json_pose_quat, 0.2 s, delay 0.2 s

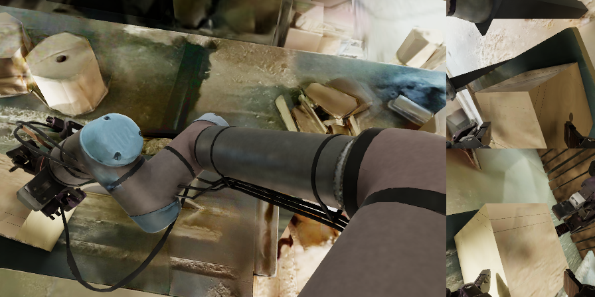R 360 322 161, 12 71 -70, 55 54 64, 88. L 346 431 160, -12 -71 -69, 55 54 -64, 88. Camera 77 -4 760, 49 -9 -87, -10 -99 5
{"right": {"position": [0.360, 0.322, 0.161], "rotation": [0.056, -0.289, -0.874, -0.385], "gripper": 0.088}, "left": {"position": [0.346, 0.431, 0.160], "rotation": [0.058, 0.288, 0.874, -0.386], "gripper": 0.088}}

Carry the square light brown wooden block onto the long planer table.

{"right": {"position": [0.361, 0.327, 0.155], "rotation": [0.056, -0.289, -0.874, -0.386]}, "left": {"position": [0.346, 0.426, 0.155], "rotation": [0.057, 0.289, 0.874, -0.386]}}
